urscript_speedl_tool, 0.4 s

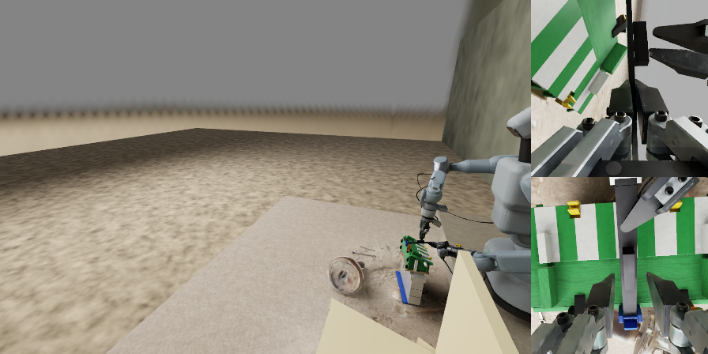R 980 841 1506, -7 100 2, -32 -1 -95, 28. L 1021 862 1489, -43 14 89, -17 -98 7, 5. Camera 1219, 0 28 96, 100 0 0

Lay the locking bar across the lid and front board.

speedl(in_tool([0.001, -0.002, 0.026, 0.00, 0.00, 0.00]), a=5) # right
rq_move(185) # right
speedl(in_tool([0.000, 0.000, 0.000, 0.00, 0.00, 0.00]), a=5) # left
rq_move(255) # left
